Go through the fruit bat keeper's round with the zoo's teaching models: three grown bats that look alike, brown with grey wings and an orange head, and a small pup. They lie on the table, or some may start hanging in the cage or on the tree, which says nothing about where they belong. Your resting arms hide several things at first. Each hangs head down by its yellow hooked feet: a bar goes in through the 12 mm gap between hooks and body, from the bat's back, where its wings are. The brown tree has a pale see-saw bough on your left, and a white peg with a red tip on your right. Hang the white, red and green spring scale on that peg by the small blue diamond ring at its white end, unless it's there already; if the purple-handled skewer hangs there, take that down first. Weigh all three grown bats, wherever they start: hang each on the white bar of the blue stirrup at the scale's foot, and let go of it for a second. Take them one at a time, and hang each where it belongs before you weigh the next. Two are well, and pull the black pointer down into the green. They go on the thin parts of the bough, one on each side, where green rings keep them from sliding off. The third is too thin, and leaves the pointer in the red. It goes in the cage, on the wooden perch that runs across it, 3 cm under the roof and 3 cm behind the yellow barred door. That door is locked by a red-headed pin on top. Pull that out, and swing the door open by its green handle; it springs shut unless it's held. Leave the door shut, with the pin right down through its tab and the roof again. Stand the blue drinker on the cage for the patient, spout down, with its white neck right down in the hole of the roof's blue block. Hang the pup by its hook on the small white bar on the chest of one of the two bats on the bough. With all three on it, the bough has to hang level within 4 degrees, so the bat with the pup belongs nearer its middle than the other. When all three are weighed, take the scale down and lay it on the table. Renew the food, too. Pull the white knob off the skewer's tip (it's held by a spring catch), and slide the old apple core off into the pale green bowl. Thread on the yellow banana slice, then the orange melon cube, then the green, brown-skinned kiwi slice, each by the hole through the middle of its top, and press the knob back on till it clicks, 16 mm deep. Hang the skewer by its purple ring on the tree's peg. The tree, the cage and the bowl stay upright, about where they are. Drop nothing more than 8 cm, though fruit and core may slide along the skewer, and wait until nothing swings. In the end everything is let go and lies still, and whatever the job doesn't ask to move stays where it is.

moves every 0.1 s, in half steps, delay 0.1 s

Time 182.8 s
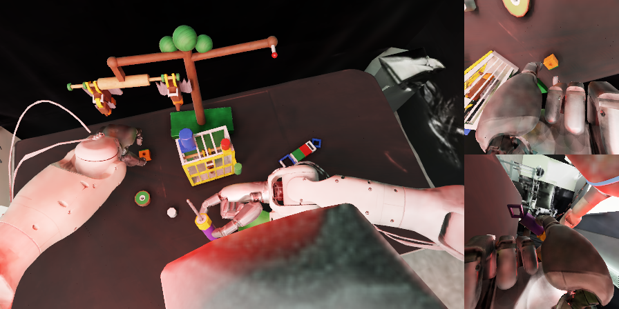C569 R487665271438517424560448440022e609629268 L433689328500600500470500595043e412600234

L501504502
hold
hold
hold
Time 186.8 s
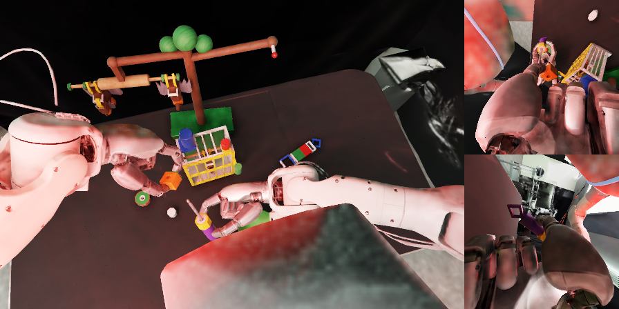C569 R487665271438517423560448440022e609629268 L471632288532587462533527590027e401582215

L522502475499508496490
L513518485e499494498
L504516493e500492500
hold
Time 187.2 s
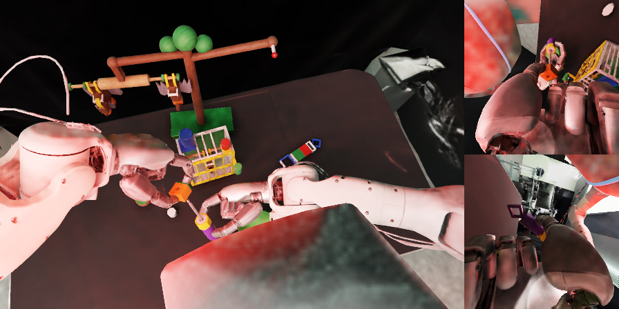C569 R487665271438517423560448440022e609629268 L474634284533586460537527589027e401581215

hold
hold
L503508497502500501490
L507516491504498499490
L505518491
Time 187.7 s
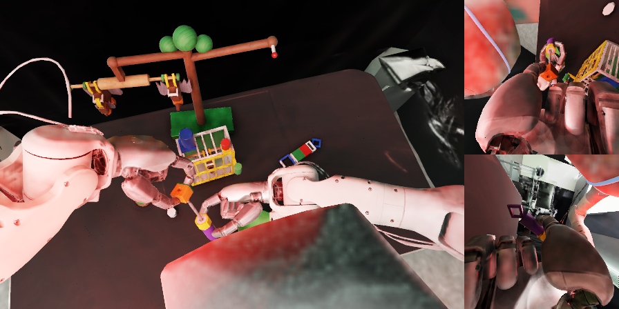C569 R487665271438517423560448440022e609629268 L475636283533586462536525590027e400581214

L504514495
L505514495
L506514493
L507520491
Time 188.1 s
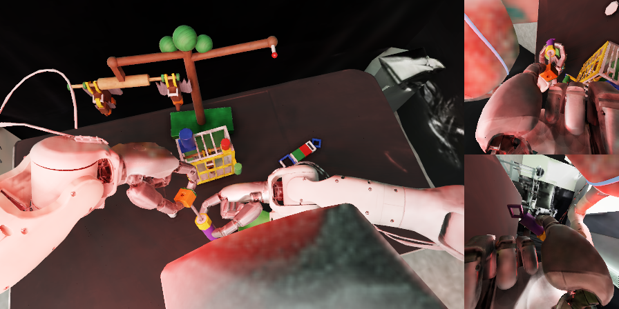C569 R487665271438517423560448440022e609629268 L476639282533587462536525590027e400583213

L507526490
L508526488
L507524490
L504514495
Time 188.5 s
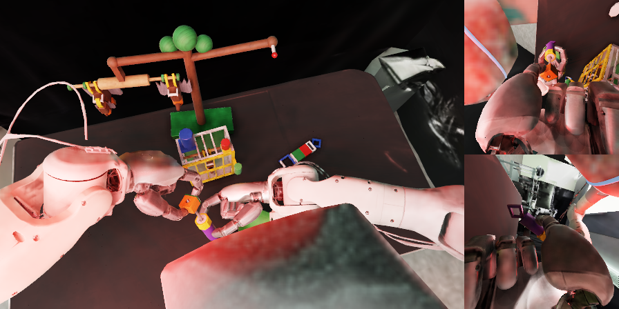C569 R487665271438517423560448440022e609629268 L478644280533586462536525590027e400584213

hold
hold
hold
L500500500502500501522
L500500500502500501522
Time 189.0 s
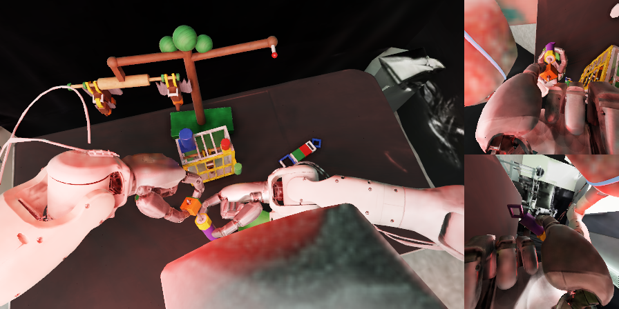C569 R487665271438517423560448440022e609629268 L478644280533587463536525590027e400584213

L500500500500500500518
hold
hold
hold
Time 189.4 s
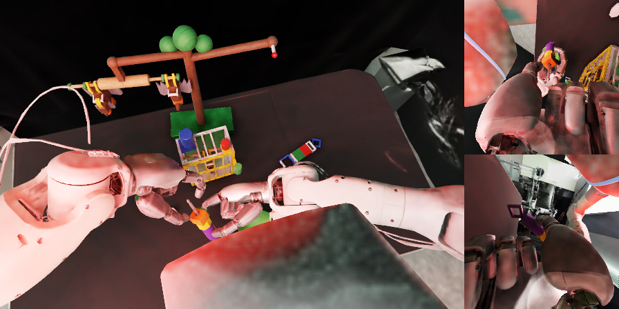C569 R487665271438517423560448440022e609629268 L478644280533587463536525590043e400584213

hold
L493480509
L487462517
L483452522
L481446524
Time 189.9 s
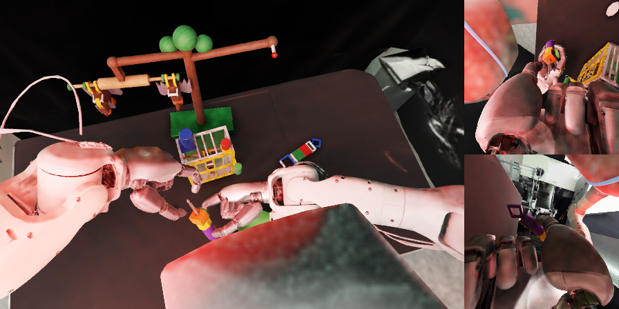C569 R487665271438517423560448440022e609629268 L475636283533587463536525590043e400582213

L475468524501498502515
L469494520505496504515
L452540522510494509508
L439574524513492514500
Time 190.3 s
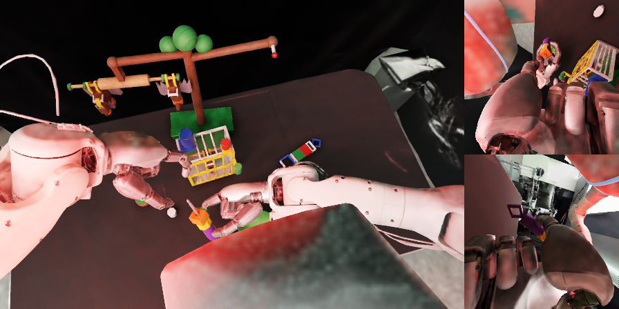C569 R487665271438517423560448440022e609629268 L468637288531590468532522592056e400582212

L434594521515492515500
L430602520518492516500
L431606516520494518500
L431606516519496520500
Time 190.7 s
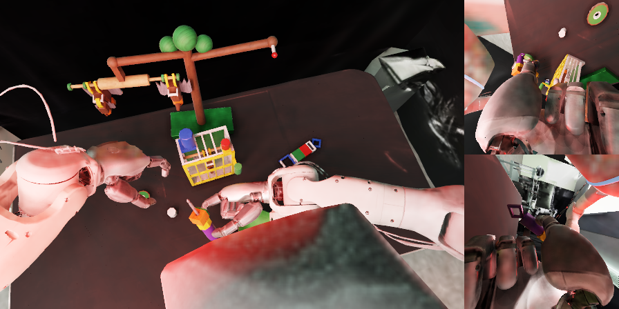C569 R487665271438517423560448440022e609629268 L453658292520596482525513596056e399586210

L432608514519500520500
L434606513519502522500
L445594509515502519500
L459582507514504516500
